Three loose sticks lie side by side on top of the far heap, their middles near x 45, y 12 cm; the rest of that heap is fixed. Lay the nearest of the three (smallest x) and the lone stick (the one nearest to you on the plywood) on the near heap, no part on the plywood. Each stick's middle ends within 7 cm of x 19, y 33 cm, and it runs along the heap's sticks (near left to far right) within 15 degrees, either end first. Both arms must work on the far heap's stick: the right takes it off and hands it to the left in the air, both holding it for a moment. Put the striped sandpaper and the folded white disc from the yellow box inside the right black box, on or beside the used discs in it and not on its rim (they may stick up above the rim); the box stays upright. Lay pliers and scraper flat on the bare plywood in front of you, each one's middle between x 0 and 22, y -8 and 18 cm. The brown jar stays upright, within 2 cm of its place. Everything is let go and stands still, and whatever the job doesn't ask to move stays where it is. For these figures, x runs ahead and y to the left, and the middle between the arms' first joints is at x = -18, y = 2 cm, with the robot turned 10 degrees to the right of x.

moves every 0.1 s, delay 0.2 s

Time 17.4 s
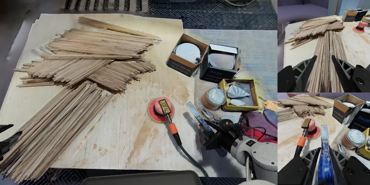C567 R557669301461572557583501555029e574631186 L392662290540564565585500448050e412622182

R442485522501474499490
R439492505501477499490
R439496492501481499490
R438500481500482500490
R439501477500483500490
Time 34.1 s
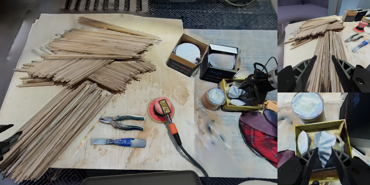C567 R612687334470595508517497599037e616607254 L392662290540564565585500448050e412622182

R498453507501505500490
R496452509501510500490
R489456520502517500490
R483462528502523500490e501490505
R474479540502523500490e494502519
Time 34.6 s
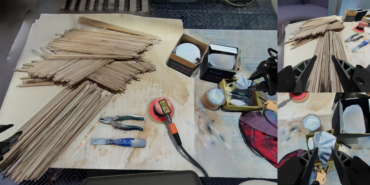C567 R611668337471595511529498596037e618601253 L392662290540564565585500448050e412622182

R471495548501522500490
R467502548501520501490
R471500544501519501490
R479499533501514500490
R484499523501509500490
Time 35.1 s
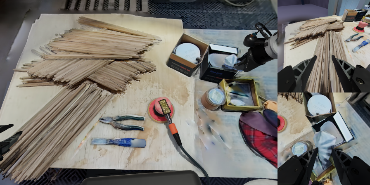C567 R598662357479595523567497574037e613604262 L392662290540564565585500448050e412622182

R493499512500505500490e496497509
R497499504e500495503
R501498501
hold
hold
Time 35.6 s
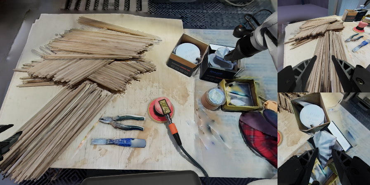C567 R592662365482595525575497566037e609606269 L392662290540564565585500448050e412622182

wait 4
R499507500
R498514500500499500490
R497516499
R498514499
R499513500
R499513500
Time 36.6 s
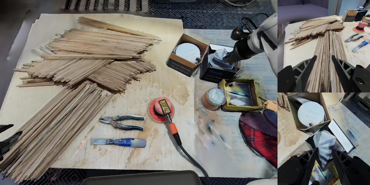C567 R592666365483595525575496566037e608607269 L392662290540564565585500448050e412622182

R498512500
R499512500e500500501
R499508500500499500514e501498501
R502502499499499499509
R501500499500500500506
